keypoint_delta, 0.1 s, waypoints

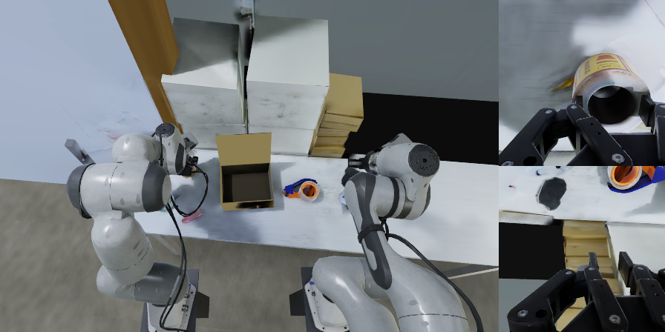R 366 840 445, -2 89 45, -100 -2 0, 27. L -284 1168 606, 1 99 10, -100 0 9, 56. Camera 1211, 0 89 46, 100 0 0

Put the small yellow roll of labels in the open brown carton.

R500500500495500500504500500 L500463499541500498460500505
